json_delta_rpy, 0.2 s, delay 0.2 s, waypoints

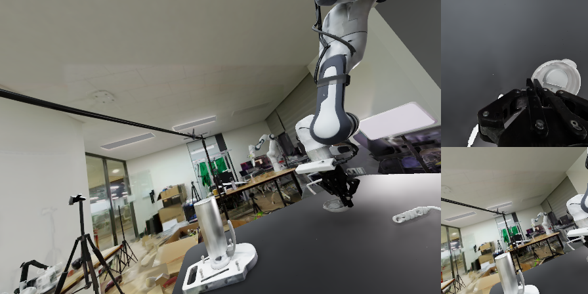R 519 2 89, -1 -1 -100, 95 30 -1, 3. Camera 17 394 330, 98 -4 21, 3 -95 -32

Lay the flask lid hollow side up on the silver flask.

{"arm": {"position": {"x": -0.6, "y": 20.0, "z": 10.0}, "rotation": {"roll": 0.5, "pitch": -0.2, "yaw": 0.0}, "grip": 0.00}}
